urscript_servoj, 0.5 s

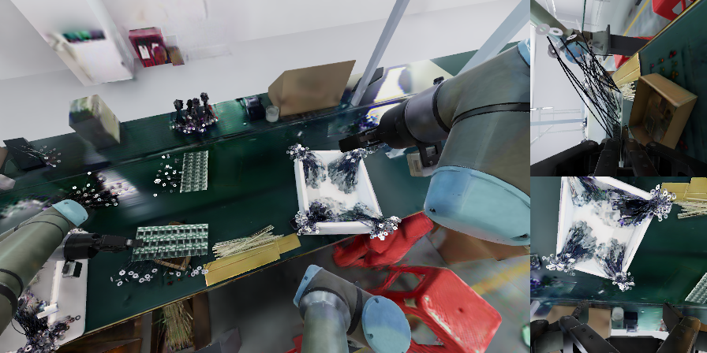R joints 44 -128 110 -96 -70 -42, 372 -314 431, 50 -4 -86, 0 100 -4, 88. L joints 113 -59 97 -66 -142 68, 424 342 125, -20 -94 -29, 6 28 -96, 3. Camera 151 -2 779, 49 -18 -85, -33 -94 0
servoj([0.7673, -2.2331, 1.9191, -1.6768, -1.2304, -0.7269]) # right
rq_move(0) # right
servoj([1.9671, -1.0306, 1.6962, -1.1507, -2.4866, 1.1947]) # left
rq_move(245) # left

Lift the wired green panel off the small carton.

servoj([1.9296, -0.9733, 1.5448, -0.9022, -2.4751, 1.3191]) # left
rq_move(254) # left
